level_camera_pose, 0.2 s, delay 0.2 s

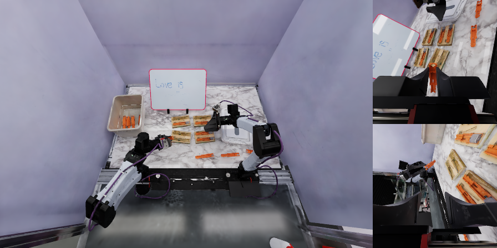R 123 810 431, -98 20 -2, 19 95 24, 67. L -101 815 362, 82 30 49, 33 44 -83, 22. Camera 957, 0 87 49, 100 0 0
R531702358402520498519595524067 L475704340582530549533544417022

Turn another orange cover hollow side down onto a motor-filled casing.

R526693361401504513505600505067 L495694341598508516501587450000
